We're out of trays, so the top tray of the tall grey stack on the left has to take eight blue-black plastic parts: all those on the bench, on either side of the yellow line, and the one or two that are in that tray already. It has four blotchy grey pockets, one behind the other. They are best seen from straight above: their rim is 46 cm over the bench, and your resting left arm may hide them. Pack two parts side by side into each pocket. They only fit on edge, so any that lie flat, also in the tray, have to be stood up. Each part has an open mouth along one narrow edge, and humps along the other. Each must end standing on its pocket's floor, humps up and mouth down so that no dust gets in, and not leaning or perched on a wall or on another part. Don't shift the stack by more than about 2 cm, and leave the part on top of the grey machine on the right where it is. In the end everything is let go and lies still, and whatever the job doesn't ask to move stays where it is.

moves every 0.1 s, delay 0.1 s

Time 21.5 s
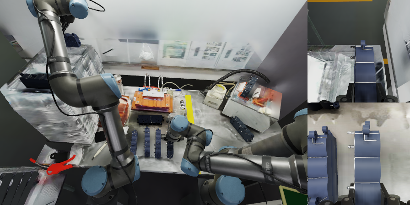C550 R532717349501598518600500495035 L365600458436577503506501600034

hold
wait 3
R500501500 L501506501
R500503500 L502511500
R500505500 L502516499500501500490
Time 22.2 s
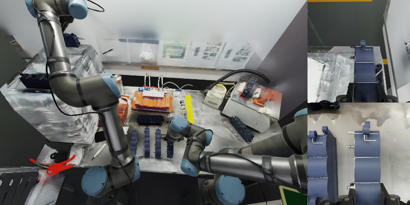C550 R532718349501598518600500495035 L365603458436577503506501600034

R500507500 L502515499
R501507500 L501517501
R501508500 L501518503
R500507500 L501516503
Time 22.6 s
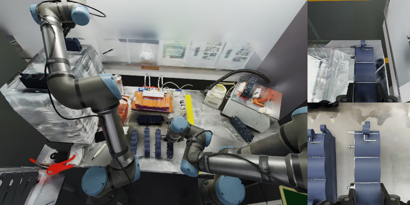C550 R532721349501598518600500495035 L365610459436577503507501600034

R500507500 L501514503
R500506500 L501511501
R500506500 L501511500
R500503500 L501509499
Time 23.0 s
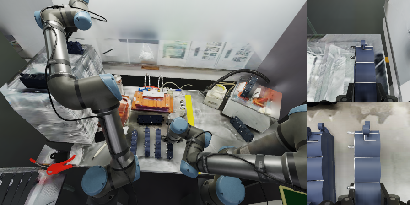C550 R532723349501598518600500495035 L365614459436577503507501600034

L501509499
L500504499
hold
hold
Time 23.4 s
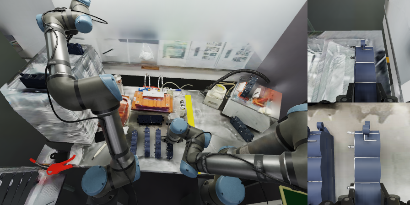C550 R532723349501598518600500495035 L365616459436577504507501600034

hold
R500500500500501500516 L501501500500500500514
R500500500500501500516 L501501500500500500506
R500500500500501500516 L501501500500500500506
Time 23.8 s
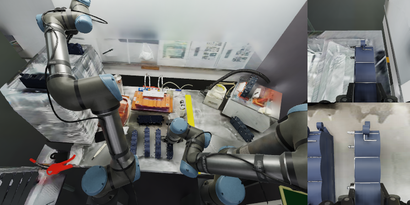C550 R532723349501598518600500494046 L365616459436577504507501600039

R500500500500500500509
hold
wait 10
R500494500 L500493500
R500487500 L500486500
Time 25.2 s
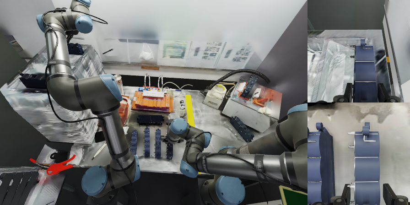C550 R532722349501598518600500494050 L365615459436577504507500600040

R500469500 L504473499
R500455500 L507468499
R509448503501499500500 L522473493499504499500
R520451505501498500500 L533486487499507499500
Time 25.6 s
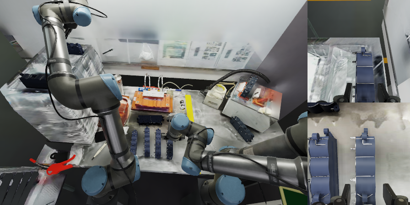C550 R533709349501598518600500494050 L368605458436577505507500600040

R541468510503496500500 L553497478498512499506
R555480513504495501500 L562496474500513500506
R569495516505494501500 L570497471499515499509
R572498517505494501500 L570497470500515499500
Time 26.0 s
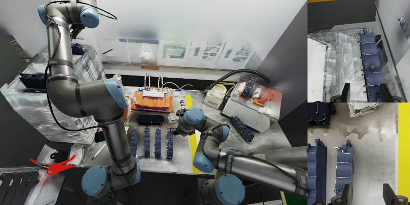C550 R551700353499598522600501500050 L389604449438577513523502597046

R574502517505493501500 L570498471499515499507
R573501517505493501500 L571500470499515499500
R573501516505493501500 L569504470499515499506
R573501516505494501500 L569508468499515499500
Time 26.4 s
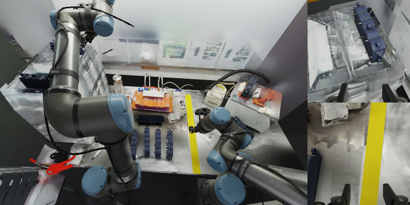C550 R577700358496596528600502508050 L414604437442578523541503591053

R573501516506494501504 L566517466500515499500
R573502517505494501500 L564522465499516499500
R573502516505493500505 L559532464499516499500
R573502516505493501500 L556535464499515499500
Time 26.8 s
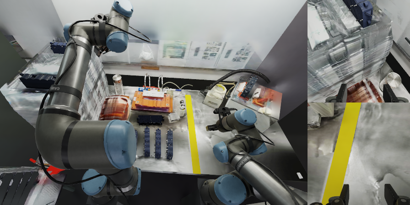C550 R607700364492593535598502518055 L439614422450579534559503580055

R572501517506493501500 L552542464500514499500
R572501517505493501500 L550544464499515499500
R572501517505493501500 L549546464499515499500
R573500517505493501500 L550545463499515499500
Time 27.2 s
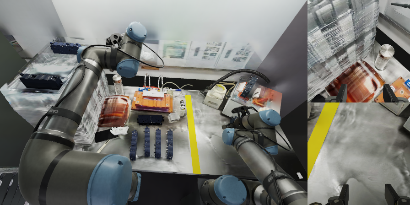C550 R630700369488591540597501525055 L454628410457580541572503570055

R573501517505494501500 L550545463500515499500
R573501517505494501500 L550545463499515499500
R565505515505494501500 L549546464499515499500
R558509514505494501500 L550546464499515499500
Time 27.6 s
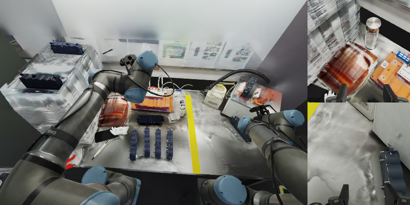C550 R658701375484588545594500534055 L474646394467581548584503554055

R537523512503496501500 L549546463499515499500
R523533511 L550545463499515499500
R506533507 L549545463499515499500
R502526503 L550546464499515499500
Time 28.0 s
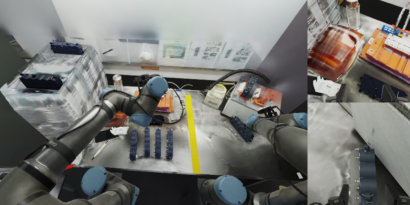C550 R666710378482587547593500536055 L489661382476582552592503539055

R499513500 L549546463499515499500
R499507500 L550546463499515499500
L550546463499515499500
L550547463499515499500
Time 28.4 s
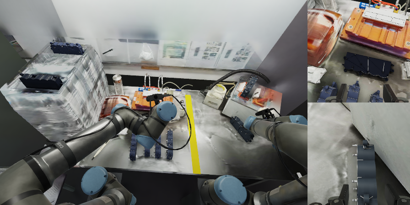C550 R666713379482587547593500536055 L509679366488583555598502519055

L550547463499515499500
L550547462499514499500
L547548465499513499500
L544549468499513500500
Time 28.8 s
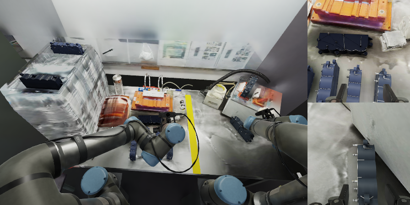C550 R666713378482587547593500536055 L526696353499584555600500501055

L530550481499509500500
L519550491499506500500
L506540500
L503528502
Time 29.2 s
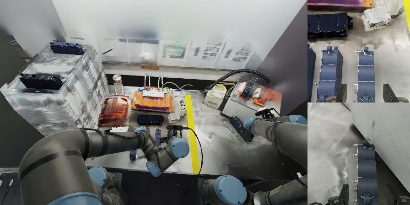C550 R666713378482587547593500536055 L532712349503584554600500494055

L500512502
L500506501
hold
hold
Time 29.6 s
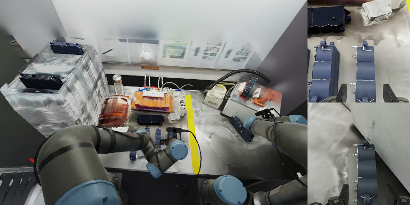C550 R666713378482587547593500536055 L532714349503584554600500494055

hold
R500504501500501500500 L501505503
R501509503500502500500 L501509505
R501513504 L501514505
R501514503 L501515503500501500500
R500514502 L500514502
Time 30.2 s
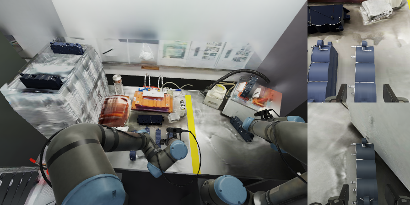C550 R666718379482587547594501534055 L533718351503584554600500494055

R500514501 L500513502
R500513501 L500508501
R501512501 L500504500
R501507501
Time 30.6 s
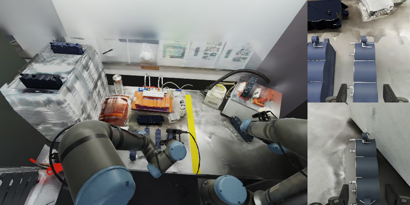C550 R666722380482587547594501534055 L533721351504584554600500493055

R501503500
R500500500500501499460 L500500500500500500460
R500500500500501499460 L500500500500500500460
R500499501500501499460 L500500500500500500460
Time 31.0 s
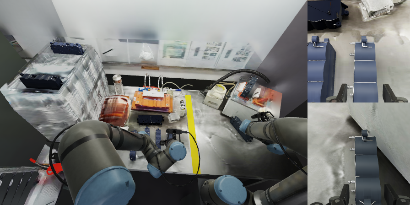C550 R666723380483587547594500534037 L533721351504584554600500493036

R500499501500500500462 L500500500500500500463
R500499500500500500466 L500500500500500500466
R500499501501500500466 L500500500500500500466
R500499500501500500466 L500500500500500500466
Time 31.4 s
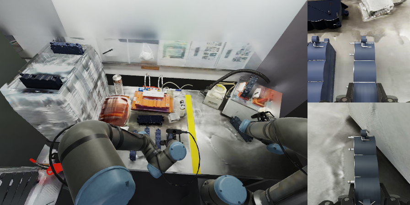C550 R666723380483587547594500534035 L533721351504584554600500493034

hold
hold
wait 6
R500494500 L500493500
R500487500 L500487500
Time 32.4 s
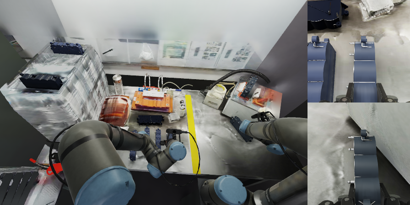C550 R666723380483586547594500534035 L533721351504584554600500493034

R500470500 L500468500
R500458501 L500455500
R491453499 L499436502
R481457496500502500490 L497430504500498500490
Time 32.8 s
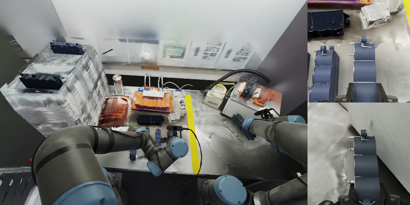C550 R666710379483586547594500534035 L532706351503584554600500493034

R464472492500503500490 L486427512500494500490
R454485488500505500490 L477431519500489500490
R446497486500504500490 L464439528501484500490
R446498486500505500490 L459445532501481500490
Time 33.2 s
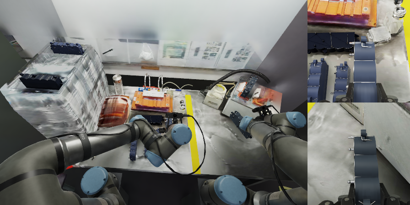C550 R648703375486586548596500529035 L524679358496584554600500507034

R445500486500505500490 L453451536500478500490
R445500487500505500490 L453451536500478500490
R446500487500505500490 L452451536500477500490
R446499487500505500490 L452451536500477500490
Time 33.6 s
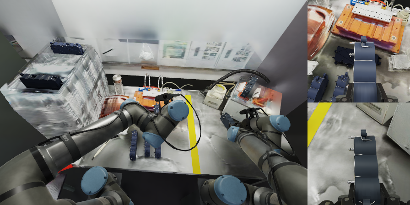C550 R631703372488587549597500523035 L509664370483584552595500531034

R446499486500505500490 L452451536500476500490
R445499486500504500490 L453451536500476500490
R446500486500504500490 L453452536500476500490
R446500486500505500490 L453452536500476500490
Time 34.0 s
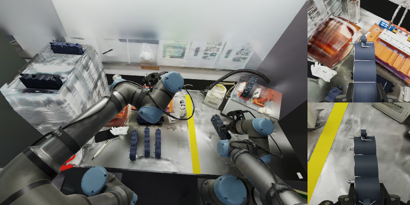C550 R611703367491587549598500518035 L493646383469584544582500558034

R446501486500505499490 L453452535500477500490
R445500486500505500490 L453452535500477501490
R445500486500505500490 L453452536500477501490
R446500486500505500490 L453452536500476501490
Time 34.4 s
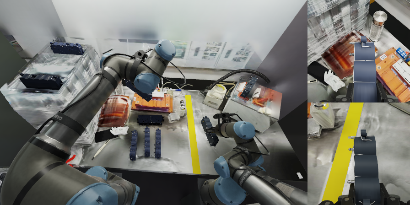C550 R591703363494587550599500511035 L477629397457584533562500579034

R446500486500505500490 L453452535500476500490
R446500486500505500490 L452452535500476500490
R445498487501505500490 L451454535500478500490
R445498487501505500490 L450455535500479500490
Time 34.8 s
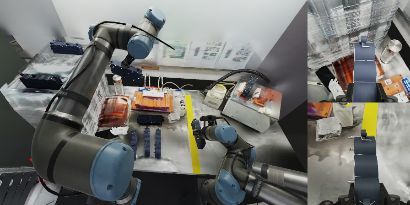C550 R571703358498587550600500505035 L460611410449584520536500593034

R445498486501505500490 L447461534500481500490
R445500486500505500490 L443464534500482500490
R445500486500504500490 L437473531499486500490
R445500486500504500490 L434478530499488500490
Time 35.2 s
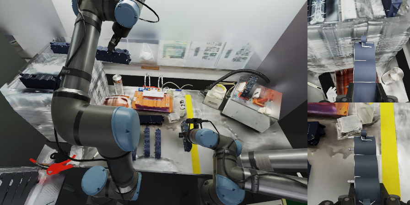C550 R549703353501586550600500499035 L437597424446584507513500599034

R449506487500504500490 L430489526499492500490
R454513489500504500490 L429494525500494500490
R470526493500503500490 L427502521
R482532496 L427505521
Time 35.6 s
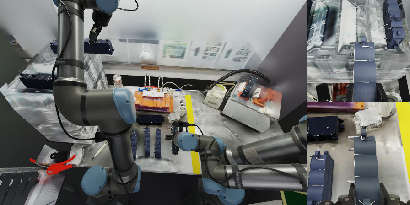C550 R535707350503587550600500495035 L415594432446584503506500600034

R494531499 L427509519
R498524500 L427509519
R500512500 L427509519
R500505500 L426508520
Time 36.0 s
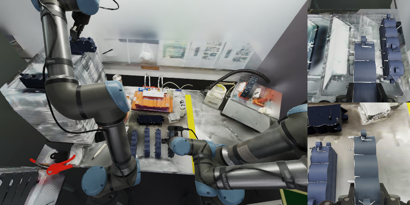C550 R534717350503587550600500494035 L386598440446584503506500600034

L433508518
L440507516
L459505511
L472504508
